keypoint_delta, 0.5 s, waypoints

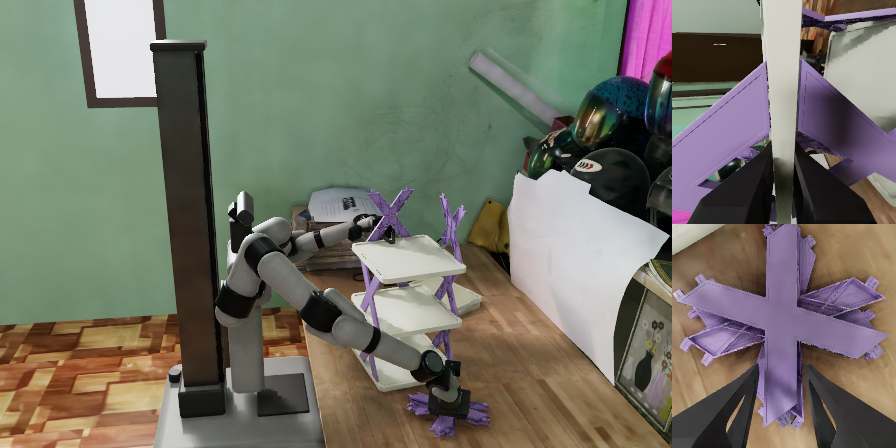R 293 1043 1404, 10 87 48, 97 2 -23, 46. L 170 733 1829, 31 17 -94, -5 99 16, 15. Base. Camera 1079, 0 34 94, 100 0 0

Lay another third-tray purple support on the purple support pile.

R503431507478499505519501496 L500499500501486498499515502 B500500500
